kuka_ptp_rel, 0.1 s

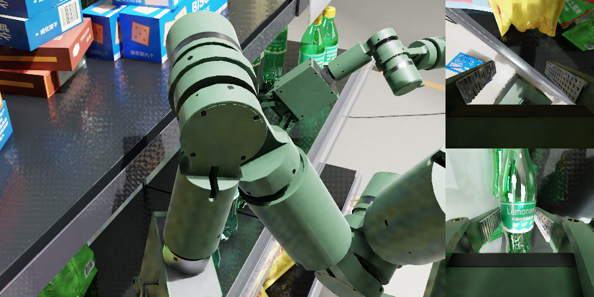R joints 104 -72 36 104 -12 -62 -45, 496 -252 57, 73 18 -66, -62 -21 -75, 57. L joints -112 -121 92 -140 49 139 -5, 335 422 170, 24 -1 -97, 60 -79 16, 85. Camera 131 705 685, 33 -77 -55, -92 -40 0

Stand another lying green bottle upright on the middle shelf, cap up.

R: PTP_REL {A1 -3.38, A2 -0.24, A3 0.13, A4 -1.39, A5 -8.16, A6 3.83, A7 4.00}
R: GRIP(51.9)
